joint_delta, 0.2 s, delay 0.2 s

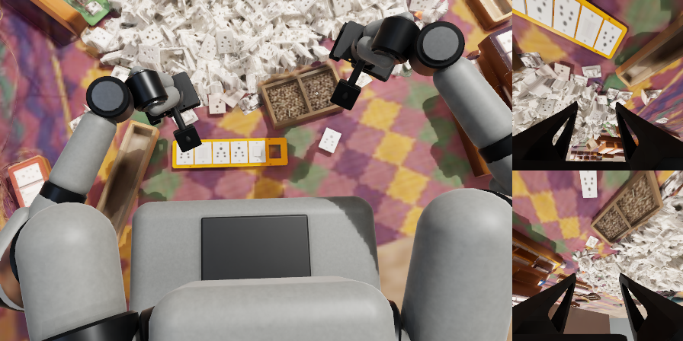R joints -12 54 -18 -123 -59 -31 -85, 454 -219 230, 26 -17 -95, 47 88 -3, 68. L joints 4 40 -14 -123 -71 -40 -87, 401 166 141, 18 9 -98, -41 91 1, 60. Camera 86 21 939, 21 -4 -98, -3 -100 3

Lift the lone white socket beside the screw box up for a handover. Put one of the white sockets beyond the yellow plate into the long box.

R498341475752359621570480 L491396451660372558580491
